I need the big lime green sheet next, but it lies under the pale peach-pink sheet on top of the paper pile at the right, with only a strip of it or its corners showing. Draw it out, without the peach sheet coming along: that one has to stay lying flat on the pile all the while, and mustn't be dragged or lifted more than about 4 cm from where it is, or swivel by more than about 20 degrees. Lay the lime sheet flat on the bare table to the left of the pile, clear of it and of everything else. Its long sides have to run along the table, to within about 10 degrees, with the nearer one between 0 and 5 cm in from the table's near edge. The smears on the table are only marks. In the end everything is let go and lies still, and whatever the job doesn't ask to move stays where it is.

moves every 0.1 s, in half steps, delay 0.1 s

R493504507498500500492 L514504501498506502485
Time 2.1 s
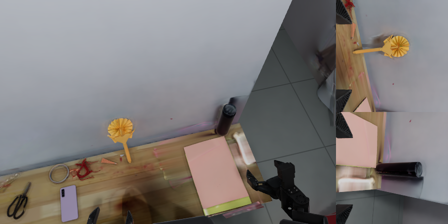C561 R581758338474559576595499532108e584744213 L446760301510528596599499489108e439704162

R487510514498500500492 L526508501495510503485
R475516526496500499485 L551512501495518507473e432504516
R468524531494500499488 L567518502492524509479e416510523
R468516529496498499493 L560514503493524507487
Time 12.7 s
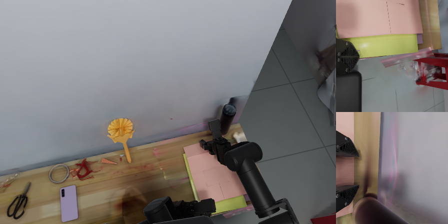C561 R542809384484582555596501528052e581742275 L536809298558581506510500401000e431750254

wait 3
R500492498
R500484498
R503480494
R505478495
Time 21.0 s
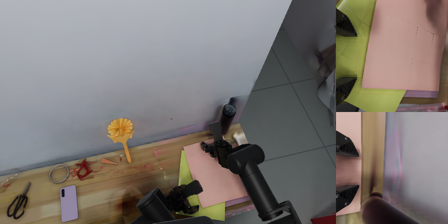C561 R543809380484582554596500528052e584742273 L520812315547585522542500409075e434751250

L479500504500512500500
L466500506502518500500
L451502511502524500500
L443502512502528502500
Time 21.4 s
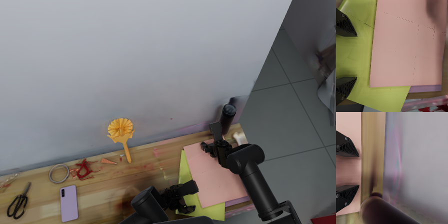C561 R543809380484582554596500528052e584742273 L516812314550585517532499405075e427749252

L436502516504530503500
L436502514502530502500
L436504514502530502500
L436504514502530502500
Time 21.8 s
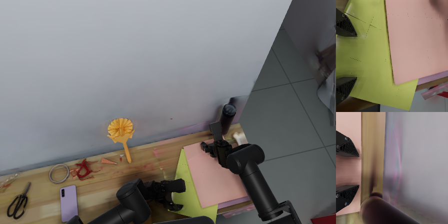C561 R543808380484582554596501528052e584742273 L506812316553585507513500401075e414742257

L435506512502530502500
L434506514502528502500
L433508512500528502500
L433508510500526502500
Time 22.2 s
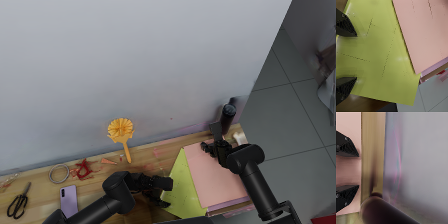C561 R543809380484582554596501528052e584742273 L494812318553584494487501401075e405734261

L453508510501514504500
L460508507501512504500
L459508502502516502500
L454508506499514504500
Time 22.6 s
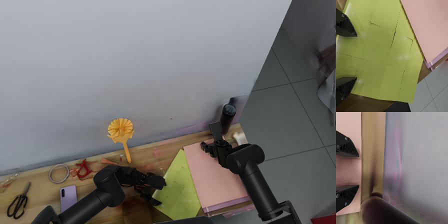C561 R543809380484582554596501528052e584742273 L487812319552584488475501403075e402730263

L464508505499508504500
L471508505501506504500
L471508501502506502500
L473508501500508502500
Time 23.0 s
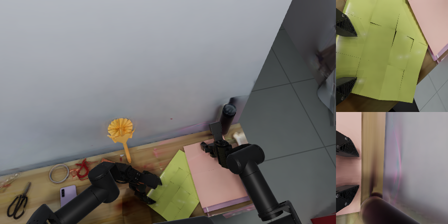C561 R543809380484582554596501528052e584742273 L481812319551584484467502406075e400728265

L473508501499506504500
L477508502499504504500
L478508500499504504500
L476508499501506504500
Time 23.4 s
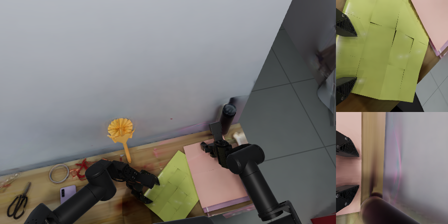C561 R543809380484582554596501528052e584742273 L478812320550584481463501407075e400727265

L482508499
L486508499
L490508500
L490506500
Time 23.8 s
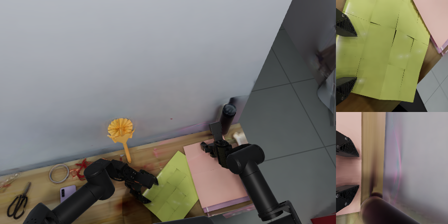C561 R543809380484582554596501528052e584742273 L477812320549585480461502408075e399727266

L500500500500500500500
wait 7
L502488498500498500500
L505476497500496500500
L528472491500482500515
L547476487500468500515
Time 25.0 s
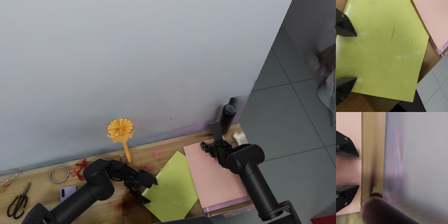C561 R543809380484582554596500528052e584742273 L477810320549586483466501406076e398726264

L557486476500466498511
L555494478500464498500
L555498480499466496500
L552498481499472496500
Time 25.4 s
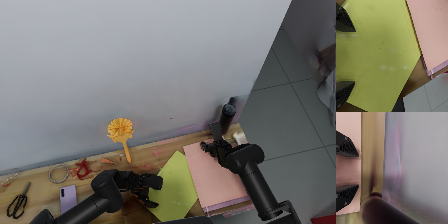C561 R543809380484582554596500528052e584742273 L485809317551586497492501400089e399730259

L537498487500480498500
L530500489500486498500
L526504493500486498500
L524504492501488496500
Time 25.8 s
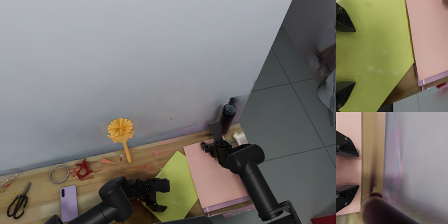C561 R543809380484582554596501528052e584742273 L491811315550586504508500400089e402734256

L522502492501490496500
L515498497
L514500499
L510506502
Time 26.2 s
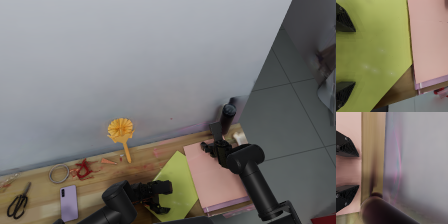C561 R543809380484582554596501528052e584742273 L493812314550586507514500401089e404737254

L508510500
L508506500
L507500497
L507500497
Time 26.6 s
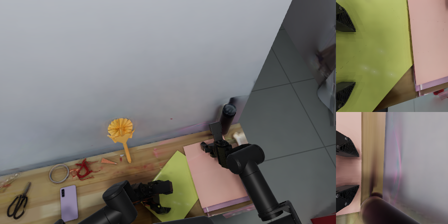C561 R543809380484582554596500528052e584742273 L493814315551586508514500401089e405737254

L507500497
L505500497
L505500497
L505500497
L505500497
L504500499
L502500498
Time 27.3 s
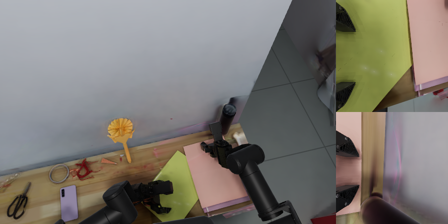C561 R543809380484582554596500528052e584742273 L494814315551586508514501401090e405738253

hold
hold
L494500499500502500500
L490500498498506500500
L474502499498512502500
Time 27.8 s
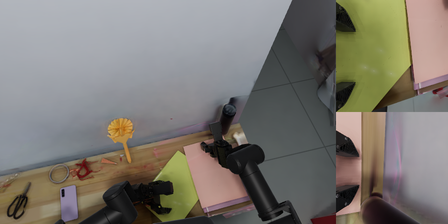C561 R543809380484582554596500528052e584742273 L494813314552585507513500401090e404737254

L461502501500516502500
L444504504502522502500
L432506503502526502500
L424508506501528504500
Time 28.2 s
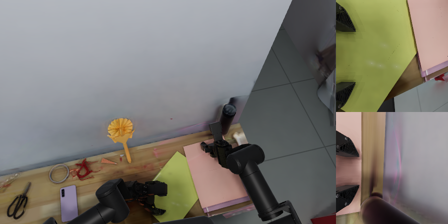C561 R543809380484582554596501528052e584742273 L488813312554584498497500400090e399733255

L422508506501528504500
L420506505501528504500
L418506505501526506500
L418508503501526506500
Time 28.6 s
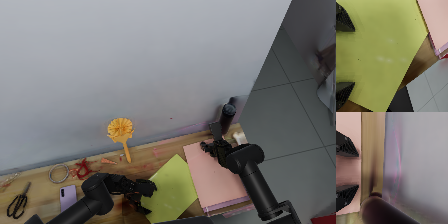C561 R543809380484582554596500528052e584742273 L476813311552584486474500403090e394726256

L418508501501526504500
L416508500501524504500
L417508499501522506500
L415506498501522506500
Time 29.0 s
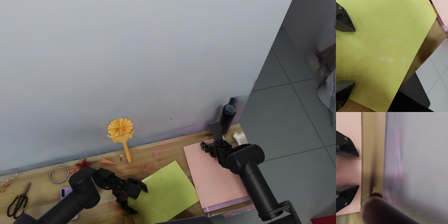C561 R543809380484582554596501528052e584742273 L465813310549584477457501410090e392723258

L417506497501520506500
L443506501501510506500e498498498
L451506499501510504500e500502498
L454506495502512502500
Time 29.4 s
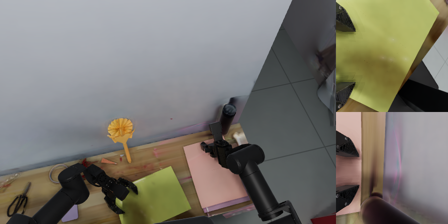C561 R543809380484582554596501528052e584742273 L452813308544585471444501417090e391721259

L452506497501510504500
L459504500501506506500
L464504499501506506500
L465504500501506504500
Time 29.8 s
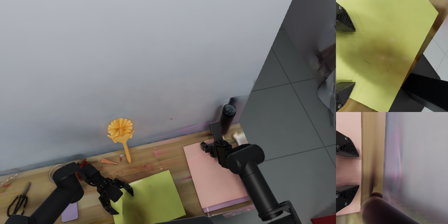C561 R543809380484582554596501528052e584742273 L446814307543585468438501421090e391721260

L469504500499506504500
L469504500499504504500
L476504499501504504500
L474504499501504504500
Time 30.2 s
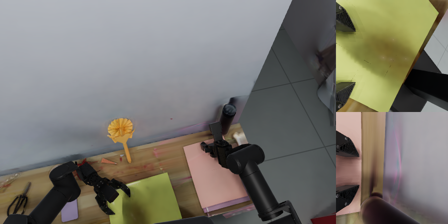C561 R543809380484582554596501528052e584742273 L443814307542584466435501424090e391721260

L472502499501504504500
L476504499
L484504501
L487504502
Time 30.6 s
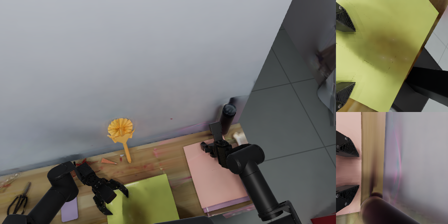C561 R543809380484582554596501528052e584742273 L441814306541585466434502425090e391720261

L487502502
L500500500500500500500
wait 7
L497500504500500502500
L497502507501502504500
L493502515
L490500522
L490498522502500502500
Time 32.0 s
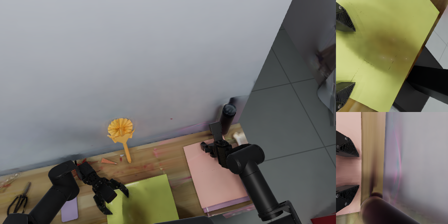C561 R543809380484582554596501528052e584742273 L441814307539585465432501426090e392721262

L488498522
L488498520502502502500
L490498522
L493500517
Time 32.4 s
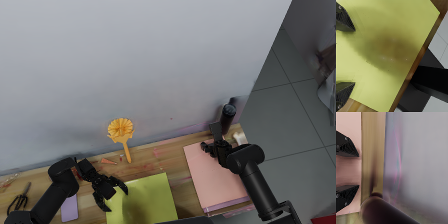C561 R543809380484582554596501528052e584742273 L440814309539585464432501427090e393721264

L493500515
L493500513502502502500
L493500513
L494500509
